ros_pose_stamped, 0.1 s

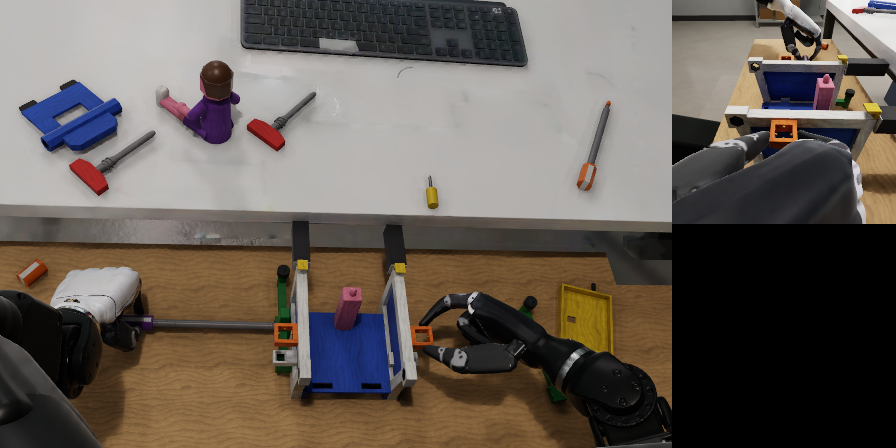R 386 -24 -26, -5 94 -34, 100 6 0, 23, tips -22 92 167, -23 137 174, -27 102 120, -46 104 116, -64 103 111. L 424 304 -102, 7 -30 -95, 100 8 5, 17, tips -5 95 163, -4 135 174, 7 99 121, 26 105 118, 44 109 116. Camera 8 192 713, 57 -13 -81, -2 -99 14
right_pose: {position: {x: 0.3857, y: -0.0239, z: -0.0262}, orientation: {x: -0.561, y: -0.595, z: -0.395, w: 0.418}}
right_gripper: {position: 0.0233}
right_thumb: {thumb_x: -0.0217, thumb_y: 0.0918, thumb_z: 0.1665}
right_index: {index_x: -0.0229, index_y: 0.1368, index_z: 0.1743}
right_middle: {middle_x: -0.0270, middle_y: 0.1019, middle_z: 0.1204}
right_ring: {ring_x: -0.0456, ring_y: 0.1041, ring_z: 0.1159}
right_little: {little_x: -0.0639, little_y: 0.1025, little_z: 0.1111}
left_pose: {position: {x: 0.4236, y: 0.3040, z: -0.1019}, orientation: {x: 0.673, y: 0.722, z: -0.088, w: 0.131}}
left_gripper: {position: 0.0165}
left_thumb: {thumb_x: -0.0053, thumb_y: 0.0948, thumb_z: 0.1631}
left_index: {index_x: -0.0044, index_y: 0.1346, index_z: 0.1735}
left_middle: {middle_x: 0.0066, middle_y: 0.0992, middle_z: 0.1215}
left_ring: {ring_x: 0.0257, ring_y: 0.1055, ring_z: 0.1181}
left_little: {little_x: 0.0443, little_y: 0.1086, little_z: 0.1156}

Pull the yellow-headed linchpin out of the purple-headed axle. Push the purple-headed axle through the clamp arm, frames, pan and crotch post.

right_pose: {position: {x: 0.3857, y: -0.0237, z: -0.0262}, orientation: {x: -0.561, y: -0.595, z: -0.395, w: 0.418}}
right_gripper: {position: 0.0000}
right_thumb: {thumb_x: -0.0217, thumb_y: 0.0916, thumb_z: 0.1666}
left_pose: {position: {x: 0.4253, y: 0.2888, z: -0.1028}, orientation: {x: 0.672, y: 0.723, z: -0.088, w: 0.136}}
left_gripper: {position: 0.0000}
left_thumb: {thumb_x: -0.0053, thumb_y: 0.0943, thumb_z: 0.1633}
left_index: {index_x: -0.0044, index_y: 0.1343, index_z: 0.1734}
left_little: {little_x: 0.0443, little_y: 0.1086, little_z: 0.1157}
